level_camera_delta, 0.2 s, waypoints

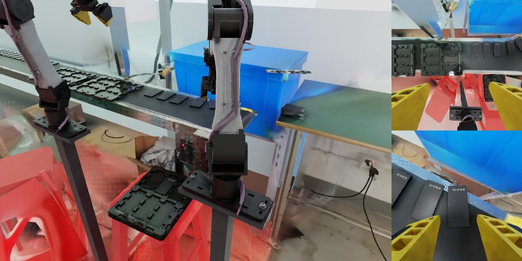R 77 389 934, 3 82 57, 100 -1 -4, 59. L -363 129 1013, 22 89 40, 87 0 -49, 94. Camera 439, 0 50 86, 100 0 0

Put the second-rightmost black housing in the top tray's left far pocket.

R500531501498499500501 L500500500
